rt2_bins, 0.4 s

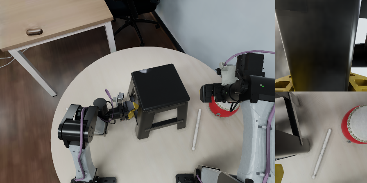R 277 -280 302, 44 -1 -90, -1 -100 0, 94. L 330 31 85, 23 -97 -10, 6 -9 99, 40. Camera -34 17 889, 50 0 -87, -4 -100 -2

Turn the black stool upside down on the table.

0 128 128 128 128 128 128 0 141 157 159 141 82 141 255
